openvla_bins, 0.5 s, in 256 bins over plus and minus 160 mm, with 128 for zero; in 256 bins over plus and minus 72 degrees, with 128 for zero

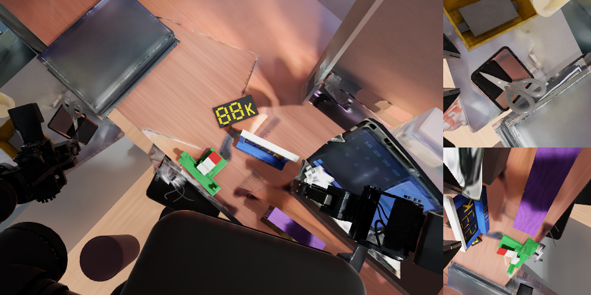R 183 88 691, -53 -22 82, -78 -24 -57, 54. L -390 1 791, -22 -24 95, 95 -29 15, 34. Camera 853, 0 -20 -98

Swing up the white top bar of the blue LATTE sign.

125 163 124 135 148 75 128 235 127 116 119 134 189 80
